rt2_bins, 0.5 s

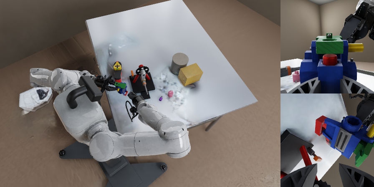R 314 64 174, 17 86 -48, -52 49 70, 29. L 264 187 135, 52 -85 12, -85 -53 -4, 25. Camera -6 -449 1199, 30 41 -86, 81 -59 0

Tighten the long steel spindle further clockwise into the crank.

0 144 119 116 149 113 120 171 128 128 128 128 128 128 255
